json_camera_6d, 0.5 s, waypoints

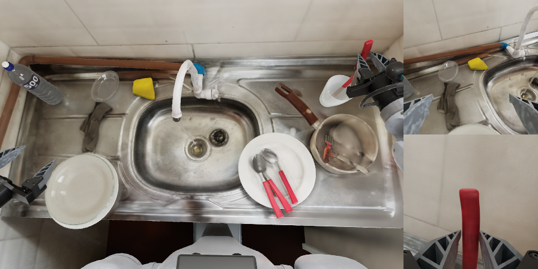R 376 -182 593, -11 -84 54, 94 -27 -22, 18. L -370 52 579, 33 -59 74, 93 35 -13, 83. Camera 837, -6 -26 -97
{"right": {"position": [0.376, -0.182, 0.593], "rotation": [-0.328, -0.481, -0.813, 0.938, -0.266, -0.221], "gripper": 0.018}, "left": {"position": [-0.370, 0.052, 0.579], "rotation": [0.179, -0.726, -0.665, 0.927, 0.350, -0.133], "gripper": 0.083}}

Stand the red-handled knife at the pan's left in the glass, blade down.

{"right": {"position": [0.403, -0.190, 0.605], "rotation": [-0.046, -0.464, -0.885, 0.998, 0.015, -0.059], "gripper": 0.000}, "left": {"position": [-0.370, 0.052, 0.579], "rotation": [0.179, -0.726, -0.665, 0.927, 0.350, -0.133], "gripper": 0.083}}
